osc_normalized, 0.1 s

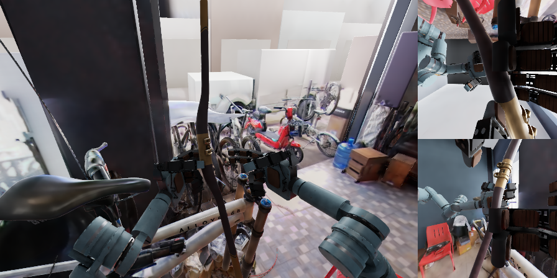R 429 -210 1397, -11 99 3, -83 -11 54, 143, tips -78 -43 124, -126 -204 91, -99 -215 88, -14 -81 61, 5 -92 53. L 474 -120 1406, -42 -87 24, 83 -48 -30, 32, tips -72 81 102, -78 128 113, -50 129 109, -12 82 60, 8 92 53. Base. Head -15 25. Camera 43 -13 1697, 87 -23 -44, -26 -96 -1

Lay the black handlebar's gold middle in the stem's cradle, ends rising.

[0.002, 0.000, -0.029, -0.009, -0.020, -0.024, -1.00, 0.000, 0.000, 0.000, 0.000, 0.000, 0.000, 0.000, 0.000, 0.000, 0.000, 0.000, 0.000, 0.000, 0.000, 0.000, 0.000, 0.000, 0.000, 0.000, 0.000, 0.000, 1.00, 0.000, 0.000, 0.000, 0.000, 0.000, 0.000, 0.000, 0.000, 0.000, 0.000, 0.000, 0.000, 0.000, 0.000, 0.000, 0.000, 0.000, 0.000, 0.000, 0.000]
